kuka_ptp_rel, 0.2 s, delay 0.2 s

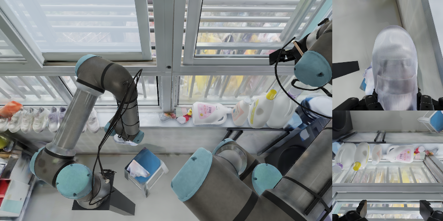R joints 44 -127 109 -95 -70 -41, 375 -414 1416, 49 -2 -87, 1 100 -2, 87. L joints 63 -27 124 -180 -90 76, 412 286 678, -11 5 -99, 97 -22 -12, 55. Camera -154 15 1919, 53 1 -85, 0 -100 0

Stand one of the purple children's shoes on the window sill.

L: PTP_REL {A1 5.30, A2 -0.99, A3 -5.65, A4 4.43, A5 -0.02, A6 1.25}
L: GRIP(15.6)
